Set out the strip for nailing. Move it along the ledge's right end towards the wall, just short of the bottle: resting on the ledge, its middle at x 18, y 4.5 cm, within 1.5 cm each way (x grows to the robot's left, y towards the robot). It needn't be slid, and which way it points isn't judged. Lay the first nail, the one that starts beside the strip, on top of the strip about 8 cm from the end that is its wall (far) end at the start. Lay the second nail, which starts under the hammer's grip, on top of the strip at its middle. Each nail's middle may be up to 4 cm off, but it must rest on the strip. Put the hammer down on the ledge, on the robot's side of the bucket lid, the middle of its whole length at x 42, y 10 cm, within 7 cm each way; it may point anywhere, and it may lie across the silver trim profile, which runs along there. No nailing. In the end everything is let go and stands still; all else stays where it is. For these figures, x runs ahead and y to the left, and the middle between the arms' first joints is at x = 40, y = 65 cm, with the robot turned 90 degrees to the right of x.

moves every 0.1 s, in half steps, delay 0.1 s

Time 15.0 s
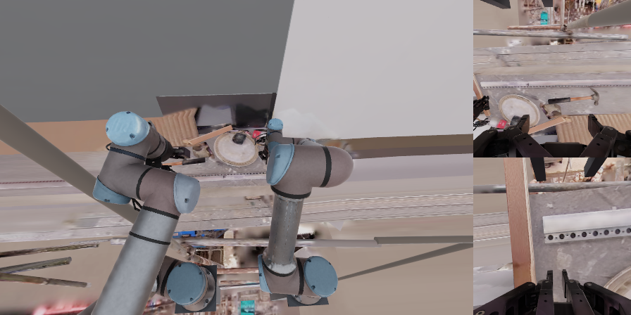C551 R548735430500600500400500501015 L441637360499589545400500497088

R471476527500478500500
R479484522500484500500
R482488517500488500500
R486490515500490500500
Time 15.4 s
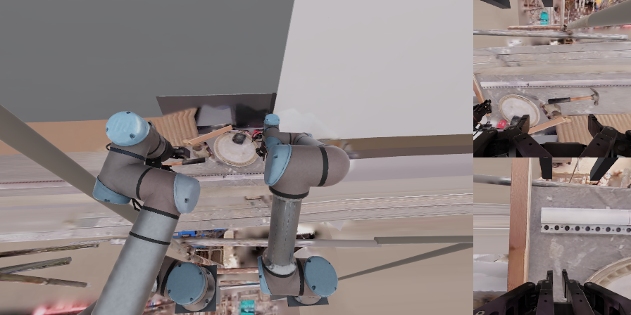C551 R544732434500600500400500491015 L441637360499589545400500497088

R487492513500492500500
R488492511500492500500
R491492511500494500500
R492494509
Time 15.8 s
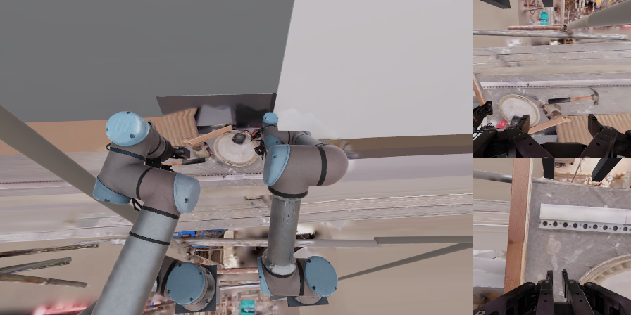C551 R542731435500600500401500487015 L441637360499589545400500497088

R493494507500496500500
R493494507
R493496507500496500500
R494496506
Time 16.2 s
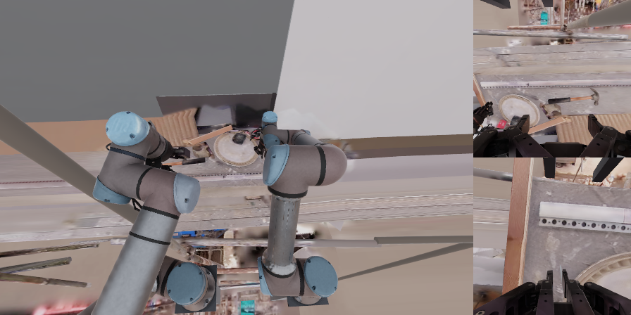C551 R541730436500600500401500486015 L441637360499589545400500497088

R494496506500494500500
R494496506
R494496506
R494496506
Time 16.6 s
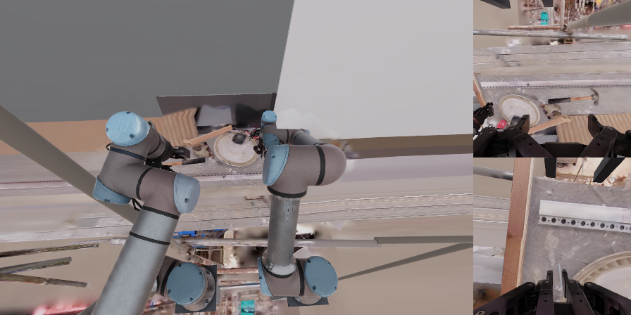C551 R541729437500600500401500484015 L441637360499589545400500497088

R496496507500496500500
R496496507
R496496507
R495496504500496500500
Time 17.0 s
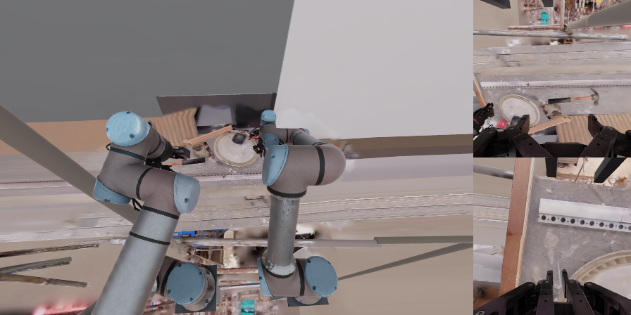C551 R540729438500600500401500483015 L441637360499589545400500497088

R495498504
R496498502
hold
hold
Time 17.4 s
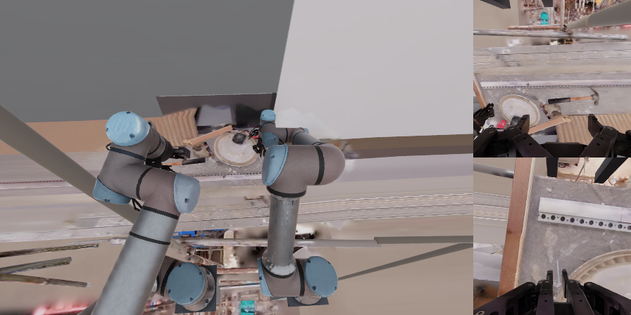C551 R539729438500600500402500482015 L441637360499589545400500497088

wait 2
R502508501500498500500
R502516501500496500500
R502524501
R502528501500494500500
R502530501
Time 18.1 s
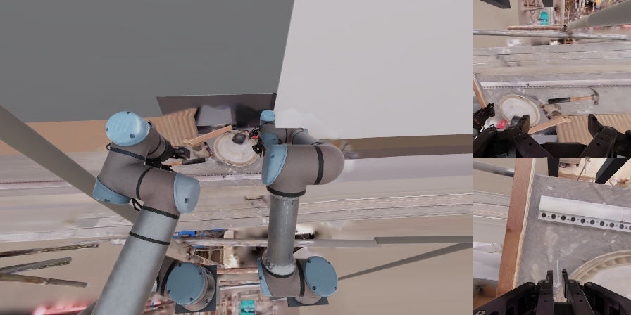C551 R539730439500600500402500480015 L441637360499589545400500497088

R503524499
R501522498
R501520498500496500500
R501520498
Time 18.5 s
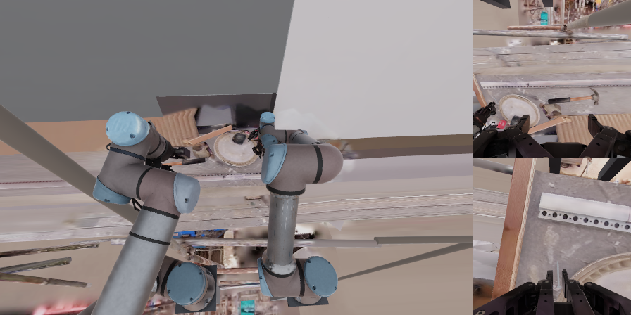C551 R539733439500600500402500478015 L441637360499589545400500497088

R502520501
R502518501
R502516501
R503516499
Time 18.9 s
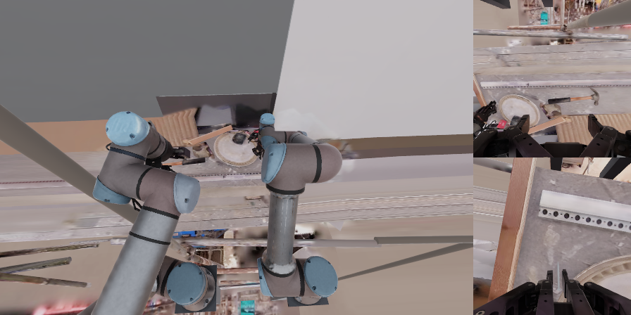C551 R539735439500600500403500477015 L441637360499589545400500497088

R501514498
R501512498
R501512498
R503510499
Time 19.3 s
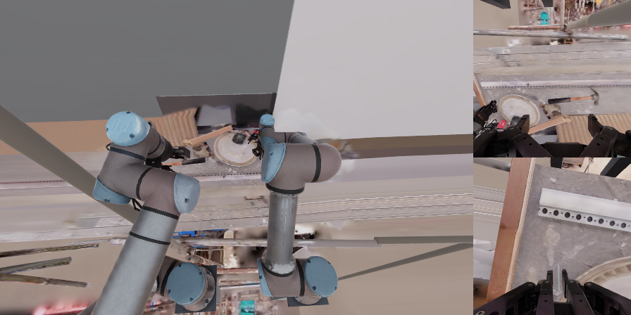C551 R539737439500600500403500477015 L441637360499589545400500497088

R503510499
R503510499
R503510499
R501510498
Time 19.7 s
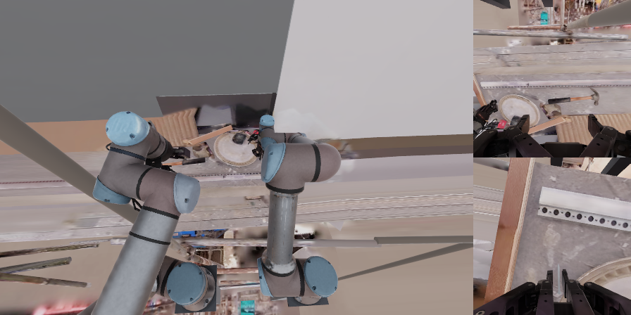C551 R539738439500600500403500477015 L441637360499589545400500497088

R501510498
R501510498
R503510499
R502510501
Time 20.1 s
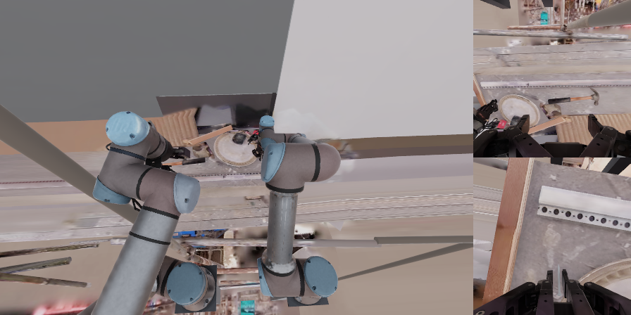C551 R539739439500600500403500477015 L441637360499589545400500497088

R502508501
R502506501
hold
hold
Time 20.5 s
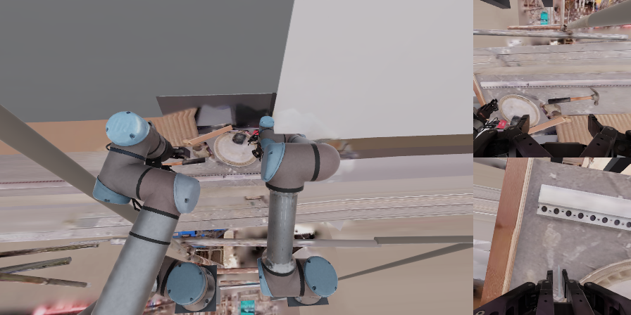C551 R539740439500600500403500477015 L441637360499589545400500497088

hold
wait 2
R501500498500498500484
R501500498500498500484
R501500498500498500484
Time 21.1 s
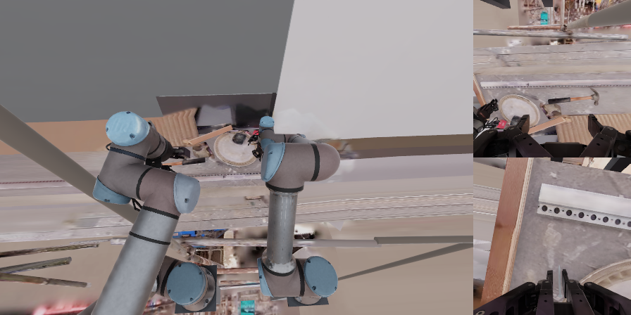C551 R539740439500600500403500477015 L441637360499589545400500497088

hold
R500500500500500500492
hold
R500488500
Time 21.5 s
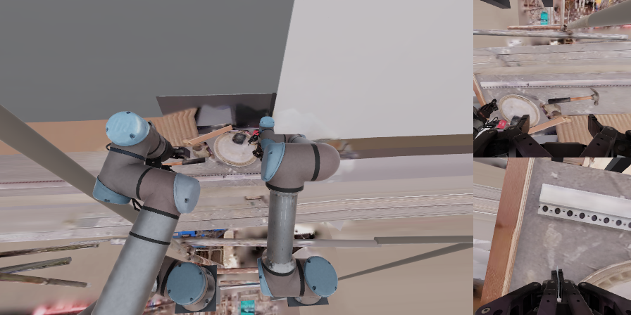C551 R539740439500600500403500476003 L441637360499589545400500497088

R502478501
R505464503
R507452507
R516440512
R521432516
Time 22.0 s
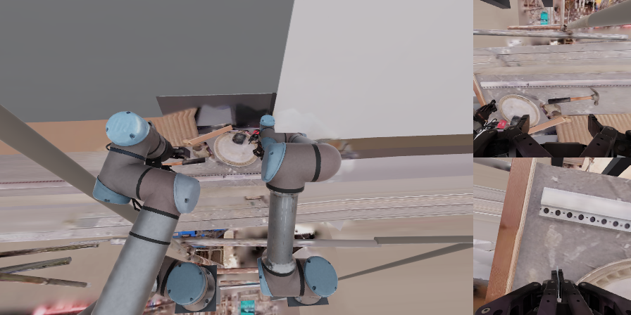C551 R540737439500600500403500476003 L441637360499589545400500497088

R519444515
R514460511
R509474508
R504486505
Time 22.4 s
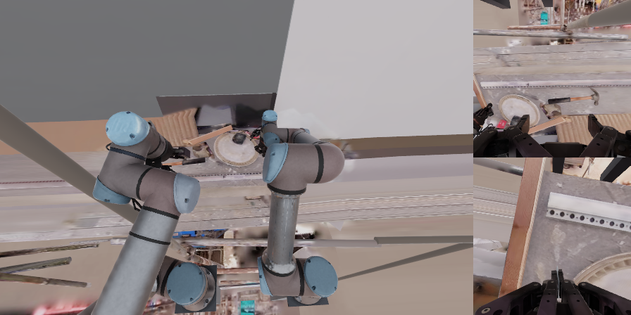C551 R542731440500600500403500476003 L441637360499589545400500497088

R502490504
R501494503
R499494502
hold
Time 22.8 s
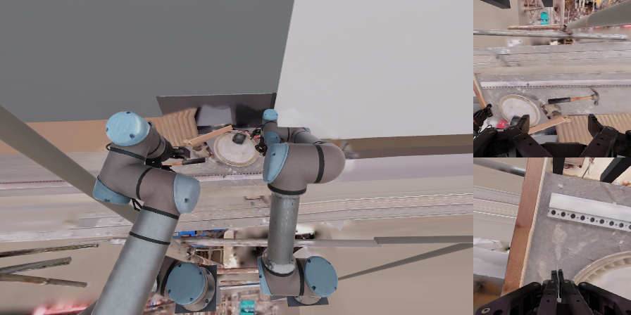C551 R543730441500600500403500476003 L441637360499589545400500497088

hold
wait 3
R538504526500510500497
R609508574500532500497
R648512595500542500497
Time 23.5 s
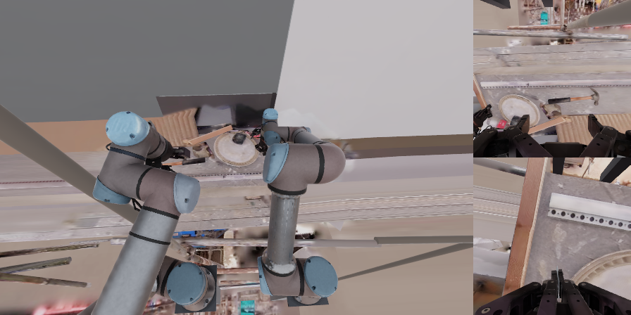C551 R544729442500600500403500477003 L441637360499589545400500497088

R634514583497538501497
R598512558497526501497
R558510532497516501497
R531508515500508500497
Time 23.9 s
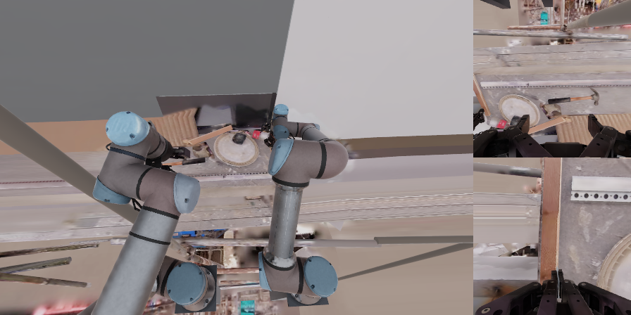C551 R559729451500600500400500492003 L441637360499589545400500497088

R515506507
R508506503
R504506500
R500504500
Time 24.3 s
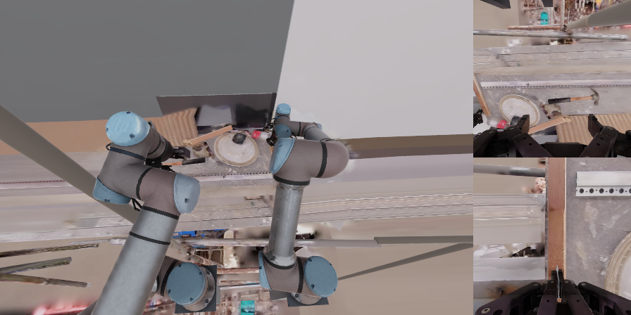C551 R561730453500600500400500495003 L441637360499589545400500497088

hold
R497502498
R497500498
hold
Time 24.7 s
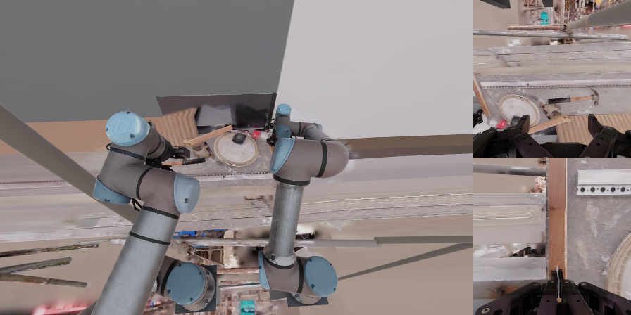C551 R562731453500600500400500495003 L441637360499589545400500497088

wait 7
R501510503
R500520504
R498530503
R498538503
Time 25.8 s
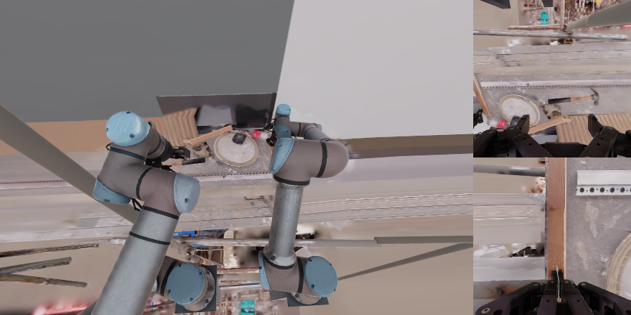C551 R561731453500600500400500495003 L441637360499589545400500497088

R497534501
R500526500
R500518500497500501514
R500514500497500501514
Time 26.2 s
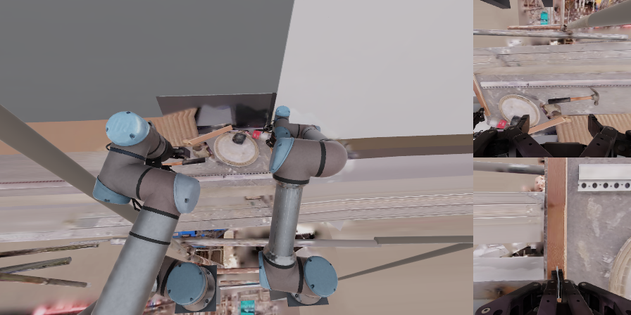C551 R561734453500600501400500495003 L441637360499589545400500497088

R500510500497500501514
R500508500500500500514
R498494499500500500509
R497480498
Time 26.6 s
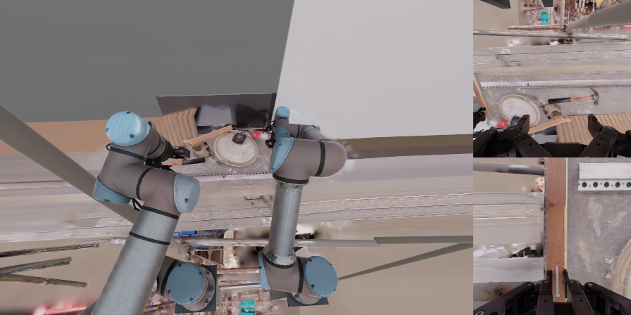C551 R561735453500600500400500495017 L441637360499589545400500497088

R489464498
R482446498
R468430498500500500540
R456422498500500500540
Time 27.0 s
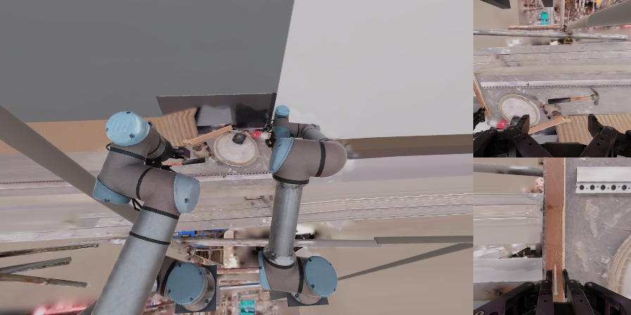C551 R560732453500600499400500494017 L441637360499589545400500497088

R436414497500500500540
R417410497500500500540
R392402495502500501531
R373398495503500499517
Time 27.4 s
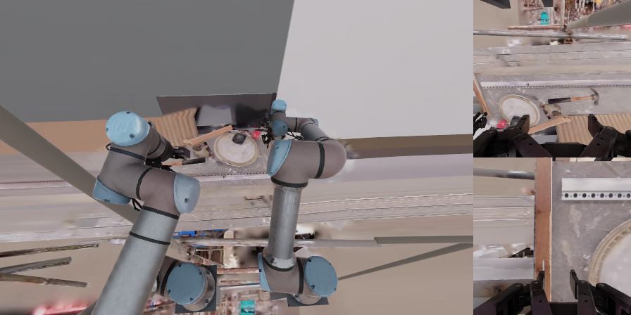C551 R553723453500600499400500494048 L441637360499589545400500497088

R396418496
R425442495
R457464496
R479478499
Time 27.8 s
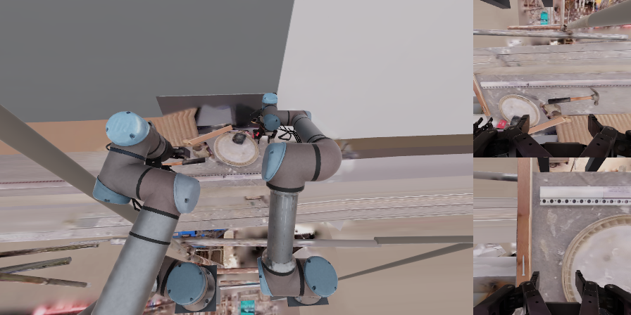C551 R540714452500600500400500494057 L441637360499589545400500497088

R491486499
R496490500
R498492499
R500496500
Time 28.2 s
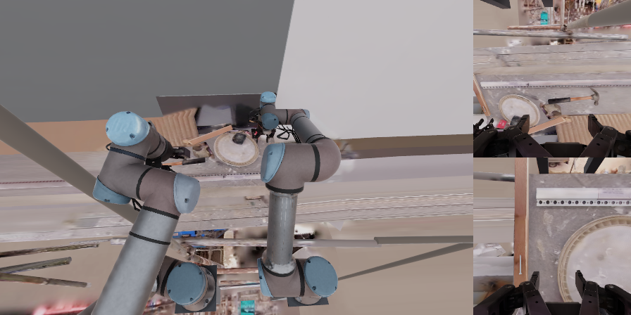C551 R538712452500600500400500494057 L441637360499589545400500497088

hold
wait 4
R491504504499496502500
R456506513501484503500
R405510523501466506500
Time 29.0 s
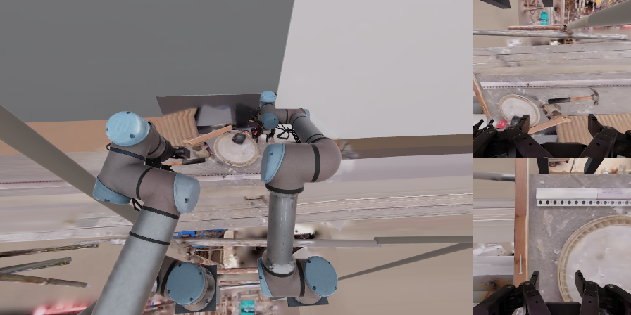C551 R538711452500600500400500494057 L441637360499589545400500497088

R339516533504442509500
R272522538506420513500
R209528533508400514500
R259524522507418512500
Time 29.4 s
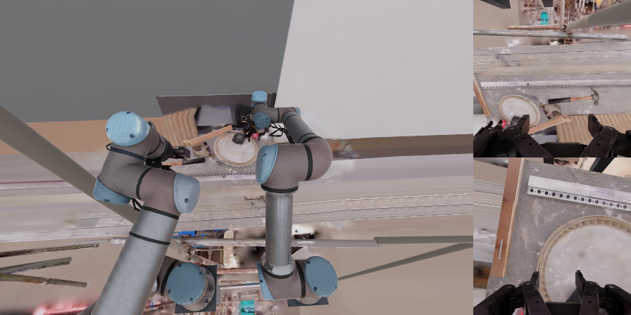C551 R522713456497600502404497473057 L441637360499589545400500497088

R221530507509406513500
R292524498505430510500
R243530483509414513500
R196536460509398515500
